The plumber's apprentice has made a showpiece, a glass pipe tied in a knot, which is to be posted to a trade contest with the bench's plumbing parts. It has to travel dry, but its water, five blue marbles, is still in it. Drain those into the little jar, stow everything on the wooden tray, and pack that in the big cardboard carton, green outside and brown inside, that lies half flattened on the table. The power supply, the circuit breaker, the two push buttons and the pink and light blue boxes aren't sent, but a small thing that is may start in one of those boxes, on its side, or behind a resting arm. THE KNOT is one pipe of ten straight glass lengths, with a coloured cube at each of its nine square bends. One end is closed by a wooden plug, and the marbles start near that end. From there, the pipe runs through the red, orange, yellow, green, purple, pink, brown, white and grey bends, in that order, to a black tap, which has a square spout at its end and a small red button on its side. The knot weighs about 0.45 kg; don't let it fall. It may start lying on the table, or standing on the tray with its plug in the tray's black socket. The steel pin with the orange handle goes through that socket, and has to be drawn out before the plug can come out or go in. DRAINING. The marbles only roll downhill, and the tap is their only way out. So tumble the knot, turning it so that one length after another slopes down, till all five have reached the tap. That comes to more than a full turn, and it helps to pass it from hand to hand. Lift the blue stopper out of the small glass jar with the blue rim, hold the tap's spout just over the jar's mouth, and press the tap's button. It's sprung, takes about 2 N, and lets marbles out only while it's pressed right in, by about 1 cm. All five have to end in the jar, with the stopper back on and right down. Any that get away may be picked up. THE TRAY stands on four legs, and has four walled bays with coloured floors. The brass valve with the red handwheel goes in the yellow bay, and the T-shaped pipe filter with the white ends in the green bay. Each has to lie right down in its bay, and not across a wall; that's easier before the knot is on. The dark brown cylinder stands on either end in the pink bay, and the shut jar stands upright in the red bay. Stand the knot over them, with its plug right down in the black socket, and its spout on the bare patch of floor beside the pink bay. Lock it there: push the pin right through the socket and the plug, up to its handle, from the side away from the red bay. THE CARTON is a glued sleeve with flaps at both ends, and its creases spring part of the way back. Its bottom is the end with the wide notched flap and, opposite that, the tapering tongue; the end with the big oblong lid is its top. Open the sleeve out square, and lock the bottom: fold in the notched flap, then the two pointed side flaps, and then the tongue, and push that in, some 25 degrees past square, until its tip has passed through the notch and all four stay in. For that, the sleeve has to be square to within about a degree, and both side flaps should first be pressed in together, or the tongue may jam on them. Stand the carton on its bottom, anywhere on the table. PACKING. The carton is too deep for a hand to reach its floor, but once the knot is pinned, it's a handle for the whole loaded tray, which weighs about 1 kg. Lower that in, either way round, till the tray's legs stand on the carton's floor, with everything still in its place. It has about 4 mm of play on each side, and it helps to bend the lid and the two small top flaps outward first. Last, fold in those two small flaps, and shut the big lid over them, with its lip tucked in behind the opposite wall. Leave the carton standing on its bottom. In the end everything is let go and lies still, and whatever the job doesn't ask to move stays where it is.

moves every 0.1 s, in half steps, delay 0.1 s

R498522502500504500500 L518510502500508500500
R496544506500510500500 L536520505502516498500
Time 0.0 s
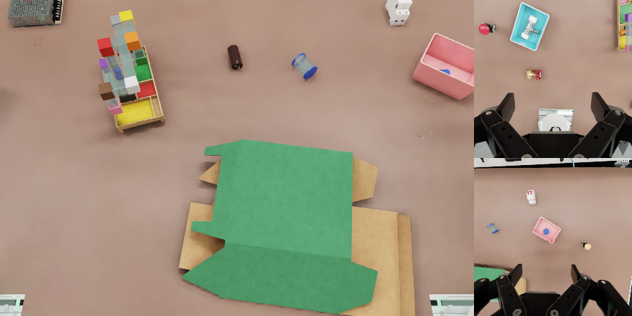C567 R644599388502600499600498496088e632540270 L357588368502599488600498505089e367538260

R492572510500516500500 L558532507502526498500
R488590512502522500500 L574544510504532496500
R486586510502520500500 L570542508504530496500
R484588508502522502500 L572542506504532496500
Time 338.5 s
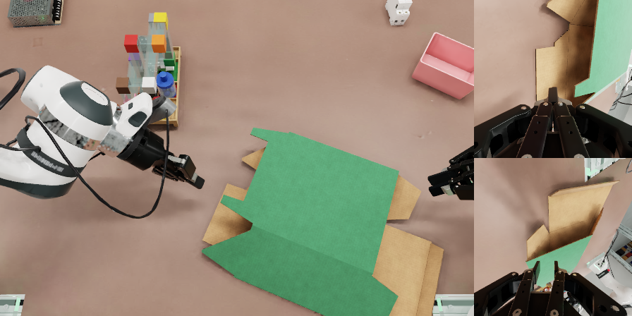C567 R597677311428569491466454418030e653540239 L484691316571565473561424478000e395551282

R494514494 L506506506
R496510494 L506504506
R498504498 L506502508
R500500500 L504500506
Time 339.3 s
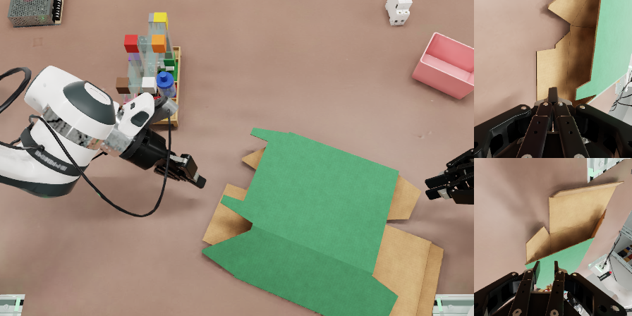C567 R596678310429570492466456417030e652540241 L485691317572565474561424479000e396552283

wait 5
R504504508492500504494
R508512512484500508494
R514524520472500513494
R523540525462498513500
R535556531454496511500
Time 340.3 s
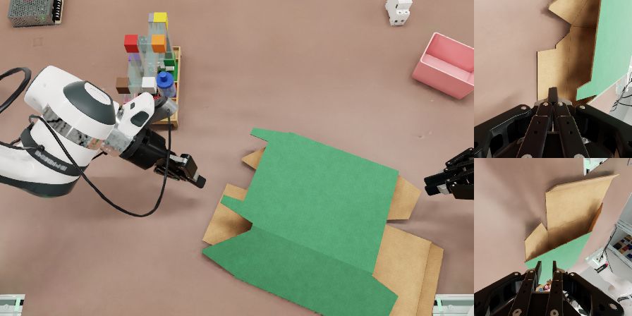C567 R595677312422561489468446422024e646540251 L485692317572565474561424478000e396552283

R543570533448492507500
R543580531448490505500
R541584525448488505500
R524580511456490505500
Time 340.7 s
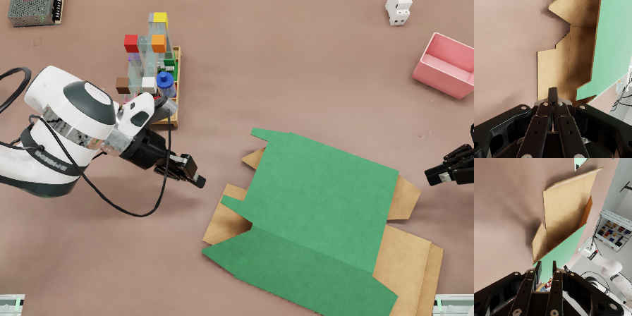C567 R600683318418552476473428436024e625545279 L485692317572565474561424478000e396552283

R508568500462494507500
R486550490476498507500
R470530485484500508500
R456518481492500506500
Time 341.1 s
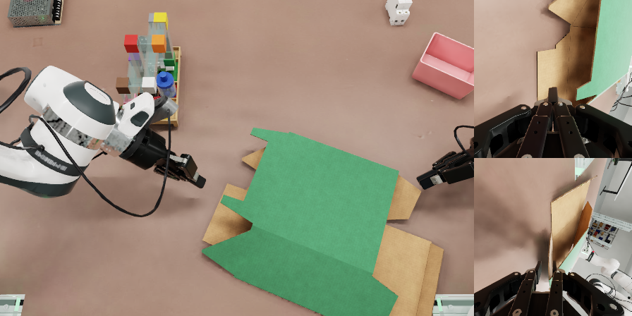C567 R599694318418547466476419446024e612558297 L485692317572565474561424478000e396552283

R452510479494502506500
R464506481
R470510477
R475512475
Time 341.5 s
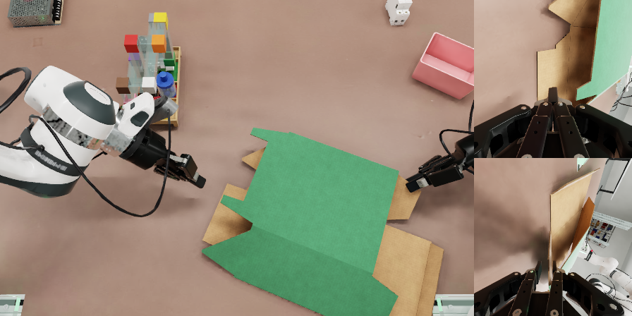C567 R593695317417544466478418447024e610560299 L485692317572565474561424478000e396552283

R477514473
R477514471
R483512474
R483512474
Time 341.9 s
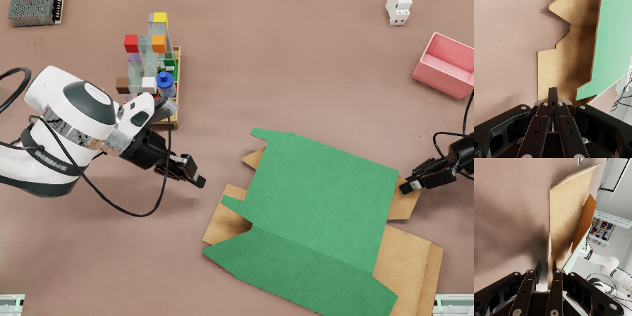C567 R590696316417544466478418447024e609560299 L485692317571565474561424478000e396552283

R483512476
R483514474
R485514474
R491512476
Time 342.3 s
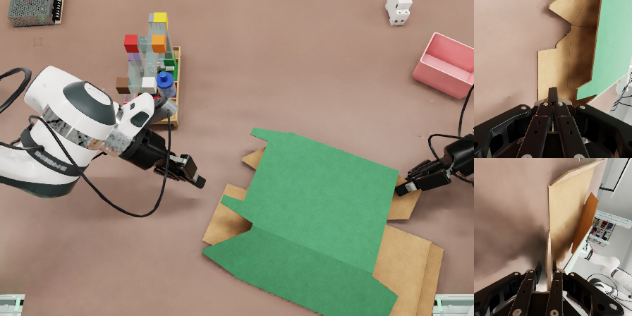C567 R588697315417544467478418447024e608560299 L485692317571565473561424478000e396552283

R494510478
R496508480
R498506480
R498506480
R498506482
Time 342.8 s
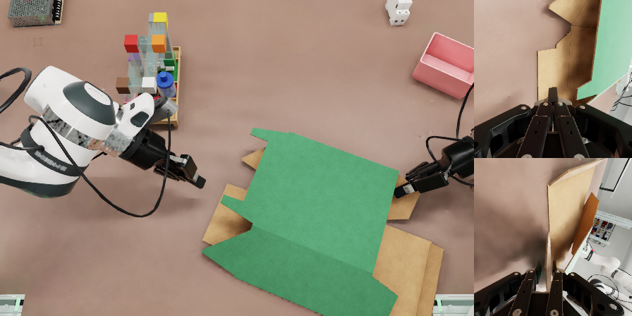C567 R588698314417544466478418448024e608561299 L485692317571565473561424478000e396552283

R498504488
R498502494
hold
hold
